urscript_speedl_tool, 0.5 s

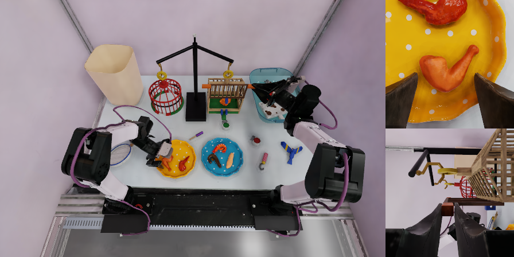R 233 557 523, -62 -2 79, 0 100 2, 14. L -151 822 323, 66 71 -24, -33 0 -94, 71. Camera 849, -2 86 51, 100 3 0

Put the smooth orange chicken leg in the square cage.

speedl(in_tool([0.000, 0.000, 0.000, 0.00, 0.00, 0.00]), a=5) # right
rq_move(255) # right
speedl(in_tool([0.009, 0.000, 0.008, 0.00, 0.00, 0.00]), a=5) # left
rq_move(43) # left
